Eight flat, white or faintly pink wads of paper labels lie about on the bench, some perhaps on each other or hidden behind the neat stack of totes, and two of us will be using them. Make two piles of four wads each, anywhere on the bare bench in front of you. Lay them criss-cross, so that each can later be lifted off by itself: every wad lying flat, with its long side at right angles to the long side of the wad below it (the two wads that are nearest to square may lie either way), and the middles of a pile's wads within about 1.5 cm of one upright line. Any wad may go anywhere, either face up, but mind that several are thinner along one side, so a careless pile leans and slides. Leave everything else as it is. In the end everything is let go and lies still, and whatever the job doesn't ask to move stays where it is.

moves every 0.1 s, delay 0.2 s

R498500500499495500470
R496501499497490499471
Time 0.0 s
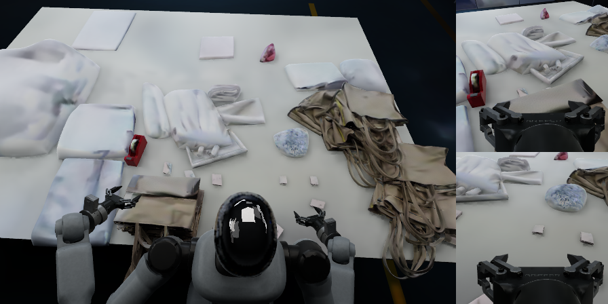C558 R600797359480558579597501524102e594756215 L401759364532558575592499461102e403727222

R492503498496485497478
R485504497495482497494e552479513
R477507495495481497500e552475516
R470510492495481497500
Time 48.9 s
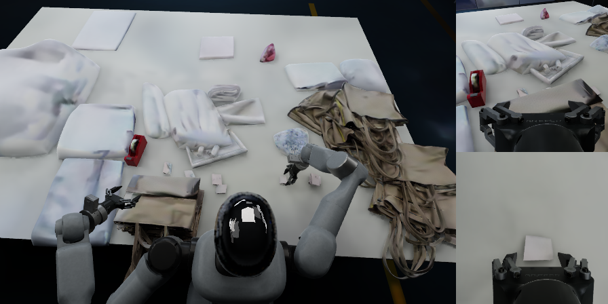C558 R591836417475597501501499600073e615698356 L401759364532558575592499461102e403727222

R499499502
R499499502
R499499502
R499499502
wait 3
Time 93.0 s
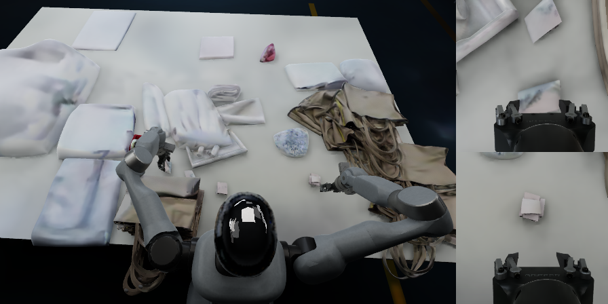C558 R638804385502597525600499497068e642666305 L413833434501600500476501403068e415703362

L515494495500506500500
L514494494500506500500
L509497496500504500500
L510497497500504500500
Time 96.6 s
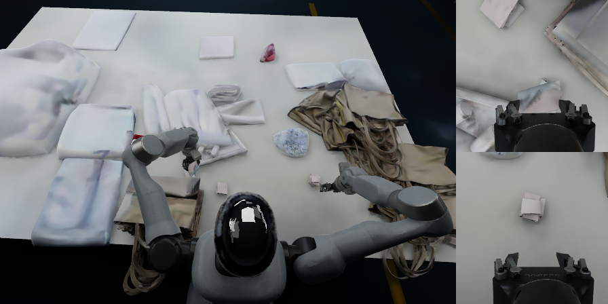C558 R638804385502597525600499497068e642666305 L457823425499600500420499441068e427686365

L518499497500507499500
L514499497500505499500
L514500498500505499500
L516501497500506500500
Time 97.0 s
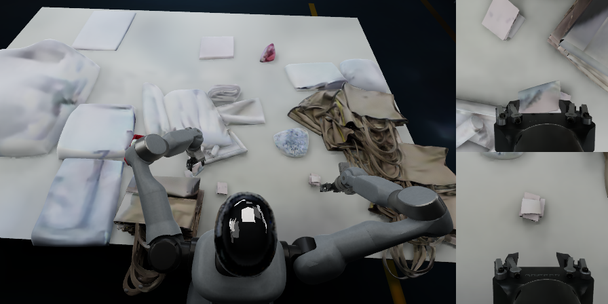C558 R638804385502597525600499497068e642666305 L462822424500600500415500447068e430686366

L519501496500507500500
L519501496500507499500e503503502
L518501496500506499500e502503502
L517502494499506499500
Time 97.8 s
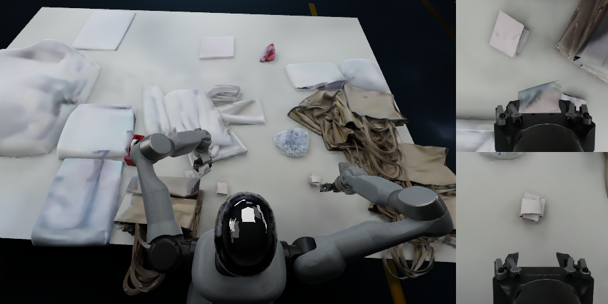C558 R638804385502597525600499497068e642666305 L472822422499600500408499461068e434686367

L518502493500507499500
L518501495500506499500
L518501494499506500500
L513501496499505500500
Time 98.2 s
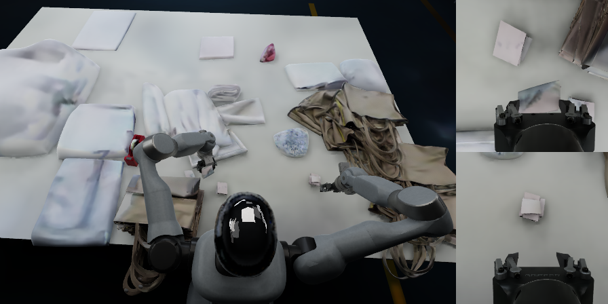C558 R638804385502597525600499497068e642666305 L477823420500600500405500469068e436686368

L512502495500505500500e498506501
L512503493500506499500e496507501
L517504489499506499500
L517503490499506499500
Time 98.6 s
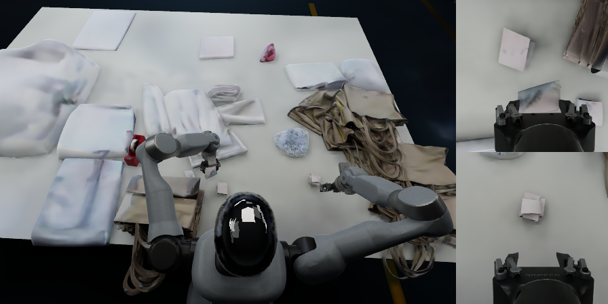C558 R638804385502597525600499497068e642666305 L482823419499600500403499476068e438686368

L517503491500507499500
L516503491500507500500
L513502492499505500500e499507501
L512502491499505499500e496508501
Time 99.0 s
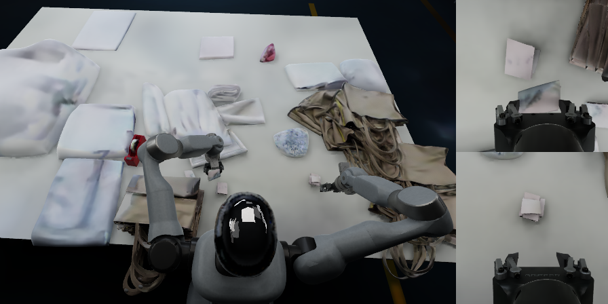C558 R638804385502597525600499497068e642666305 L487824416499600500401499484068e439687369

L510503489499505499500
L513503486499507499500
L515503487500507499500
L514503488500506500500
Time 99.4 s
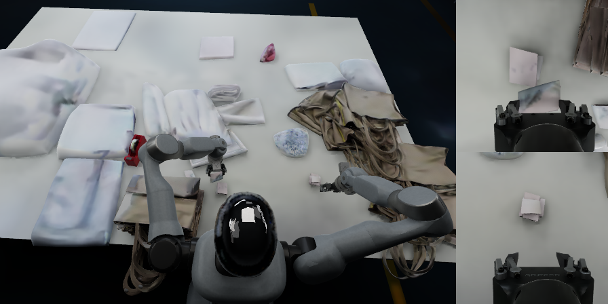C558 R638804385502597525600499497068e642666305 L490825413499600500400499492068e439688369

L512502489500506500500e498506501
L511501491500505499500e495508500
L508502489499504499500
L506502489499504500500
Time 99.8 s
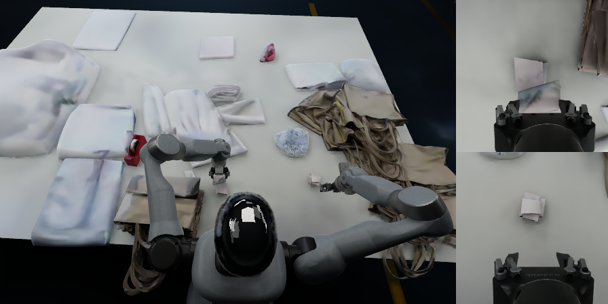C558 R638804385502597525600499497068e642666305 L494825409499600501400499499068e440689369

L505502489499504500500
L506501491499504500500
L506501492500504499500e495505500
L505500493500503499500e493506499
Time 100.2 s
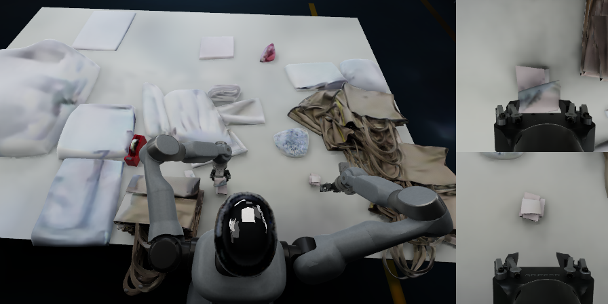C558 R638804385502597525600499497068e642666305 L495826406499600500400499504068e439690369

L504502491
L504502493499502500500
L504501493500503500500
L504501493500503500500
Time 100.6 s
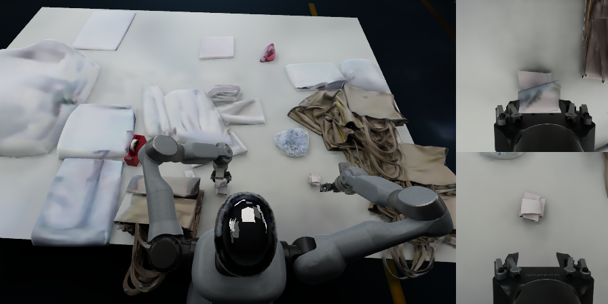C558 R638804385502597525600499497068e642666305 L496826404499600500400499507068e437691369

L504501493499503499500
L504501495e496505500
L504501494500502500500
L504501492500503500500
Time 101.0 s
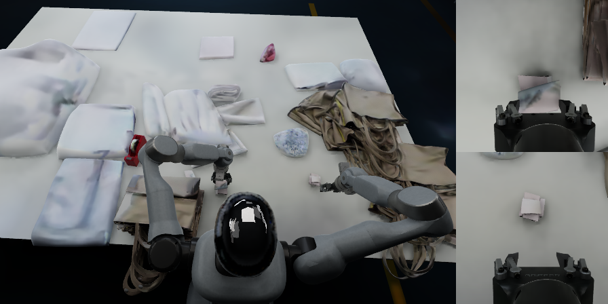C558 R638804385502597525600499497068e642666305 L497826402499600500401500510068e437691369

L504501492500503500500
L505501493499503499500
L504500496
L503500498
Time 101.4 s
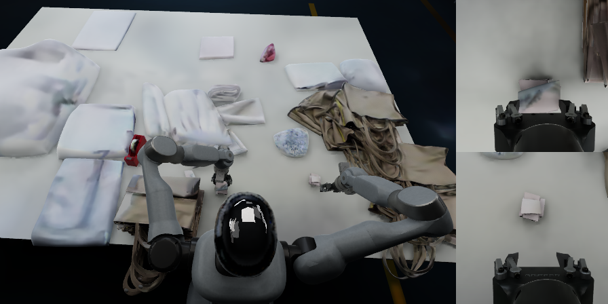C558 R638804385502597525600499497068e642666305 L497827400499600500401499513068e437691369

L503500499
L503500499
L502500499
L502500499
L502500499
hold
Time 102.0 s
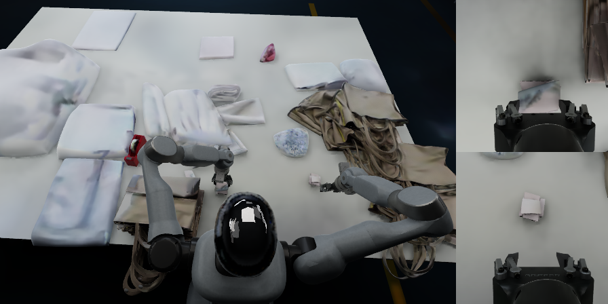C558 R638804385502597525600499497068e642666305 L498826400500600500401500514068e437692369

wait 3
L500503499
L500505499
L499505500
L499505501
L499505501501499501500
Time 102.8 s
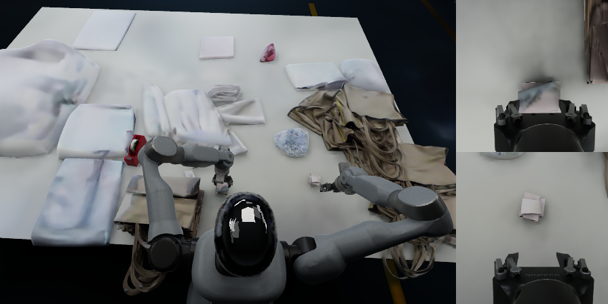C558 R638804385502597525600499497068e642666305 L498828399500600499401500515068e437692369

L498505501
L498504500e497507500
L497505501e496508500
L499505501
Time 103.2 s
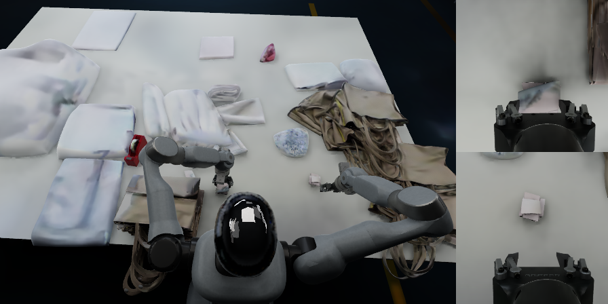C558 R638804385502597525600499497068e642666305 L498829399499600500401499514068e437694370

L499505502
L499505502
L499505502
L499503501
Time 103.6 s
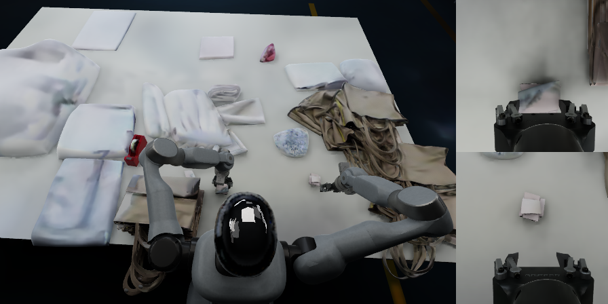C558 R638804385502597525600499497068e642666305 L498831399499600500401499514068e437696370

L499502501
hold
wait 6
L500500500500500500514
L500500500500500500514
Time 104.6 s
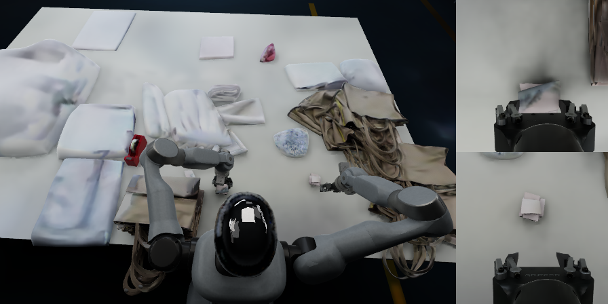C558 R638804385502597525600499497068e642666305 L498832399499600500401499514068e437697370

L500494500500500500510
L500488500
L500483500
L500484500
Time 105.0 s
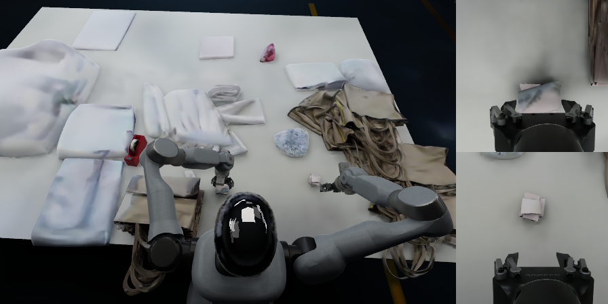C558 R638804385502597525600499497068e642666305 L498831399499600500401499514081e437696370

L499490506500498500500
L497496511500497500500
L495497516500496500500
L496498514500496500500
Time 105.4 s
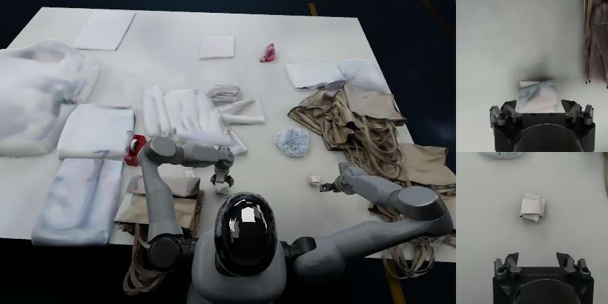C558 R638804385502597525600499497068e642666305 L497827401499600500401499512081e436693369

L497498513500496500500
L495499510500496500500
L492498511500496500500e493504499
L490498511500496500500
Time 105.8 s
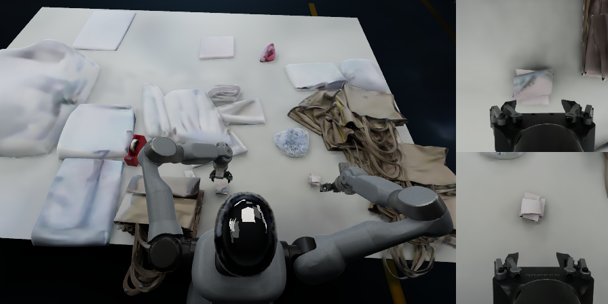C558 R638804385502597525600499497068e642666305 L496827406499600500400499506081e435694369

L490499512500496499500
L490499511500496499500
L490499511500495500500
L491498511500496500500
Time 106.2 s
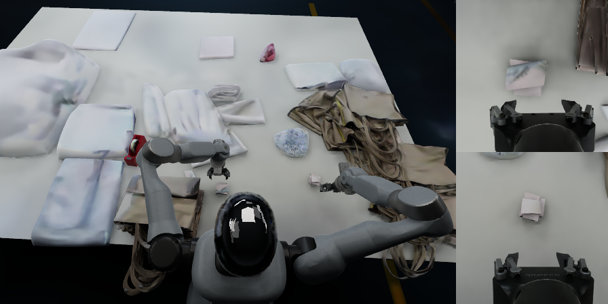C558 R638804385502597525600499497068e642666305 L491826411499600500400499501081e434695369

L493499507
L491500505500497500500
L488500505499496500500
L485500507499495500500
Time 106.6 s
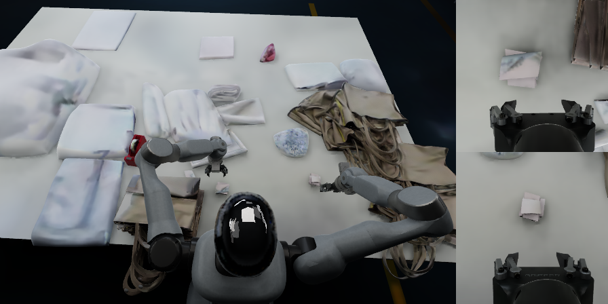C558 R638804385502597525600499497068e642666305 L489826414499600500400499497081e432696368

L485500507500496500500
L485500506500496500500
L486500506500496500500
L487499507500496500500
